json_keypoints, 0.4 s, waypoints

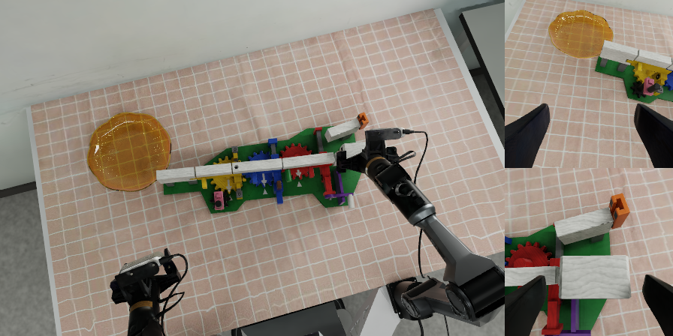R 385 -259 165, 51 -9 -86, -19 -98 -1, 99. L 256 313 251, 71 -3 -71, 6 -99 11, 89. Camera 167 97 1180, 25 -7 -97, -27 -96 0
{"right": {"points": [324.6, -248.4, 267.5, 396.5, -200.5, 165.1, 374.3, -317.8, 164.3]}, "left": {"points": [171.1, 317.0, 335.6, 259.5, 259.2, 256.7, 252.7, 367.4, 245.2]}}

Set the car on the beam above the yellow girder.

{"right": {"points": [336.3, -250.4, 248.5, 408.5, -202.7, 146.0, 385.5, -320.3, 145.2]}, "left": {"points": [171.0, 316.9, 335.4, 259.6, 258.7, 256.8, 252.7, 367.9, 245.2]}}
